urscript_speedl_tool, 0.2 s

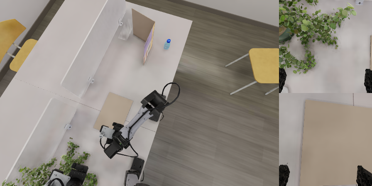R -174 959 41, -47 81 33, 35 -18 92, 80. L -300 752 -168, -43 89 16, 35 0 94, 94. Camera 1059, 0 96 29, 100 0 0

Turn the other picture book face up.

speedl(in_tool([-0.002, -0.003, 0.002, 0.00, 0.00, 0.00]), a=5) # right
rq_move(39) # right
speedl(in_tool([0.000, 0.000, 0.000, 0.00, 0.00, 0.00]), a=5) # left
rq_move(0) # left
